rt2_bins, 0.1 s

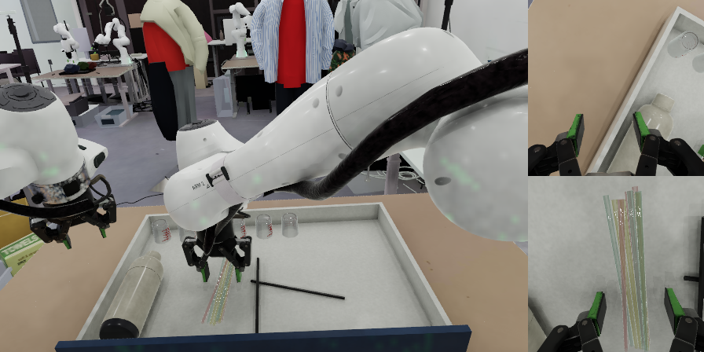R 479 81 32, 0 -1 -100, -8 -100 1, 63. L 469 341 158, 37 20 -91, 49 -87 0, 54. Camera -97 -48 556, 89 4 -45, 1 -100 -7

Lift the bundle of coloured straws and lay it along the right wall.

0 128 128 126 128 128 128 57 128 128 128 128 128 128 84
